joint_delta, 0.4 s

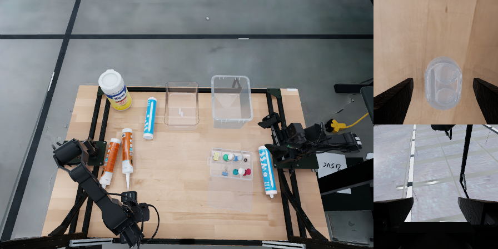R joints 6 0 1 31 1 5, -13 -258 326, -5 85 53, -99 -13 10, 80. L joints -50 115 77 -54 -2 -56, -278 236 38, 1 -1 -100, -100 -9 0, 58. Camera -289 9 1040, 40 0 -92, 1 -100 0

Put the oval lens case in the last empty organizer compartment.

L500517472549503492501
